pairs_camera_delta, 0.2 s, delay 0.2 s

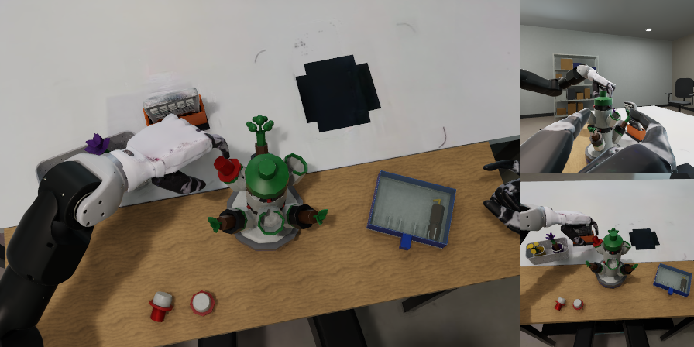R 315 20 798, -94 -23 -23, 14 -93 35, 45, tips 1 89 169, 0 150 180, -12 94 122, -29 102 125, -46 105 121. L -70 -4 850, 37 41 83, 64 -76 9, 45, tips -3 100 159, -3 167 162, 11 110 106, 31 106 108, 49 108 108. Camera 1005, 0 -35 -94

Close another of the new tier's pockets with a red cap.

R: position x=+0 y=+0 z=+0 rotation rx=+0.0 ry=+0.0 rz=+0.1 grip=+4 thumb thumb_x=+0 thumb_y=+1 thumb_z=+0 index index_x=+0 index_y=-1 index_z=+0 | L: position x=-39 y=+33 z=-18 rotation rx=+1.9 ry=-1.3 rz=+0.5 grip=+6 ring ring_x=+0 ring_y=+0 ring_z=+0
